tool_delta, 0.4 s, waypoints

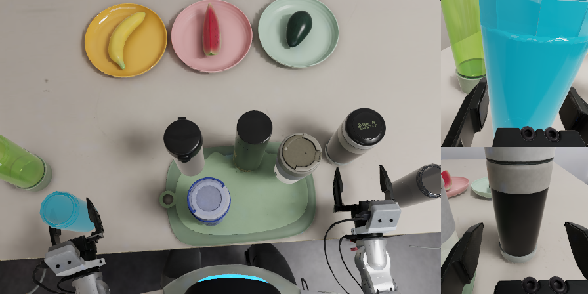R 278 832 181, -5 0 100, 100 0 5, 82. L -292 832 108, -31 0 95, 95 0 31, 63. Camera 939, 0 96 27, 100 0 0

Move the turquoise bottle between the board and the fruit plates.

R500500500500500500501 L504545634494501500459
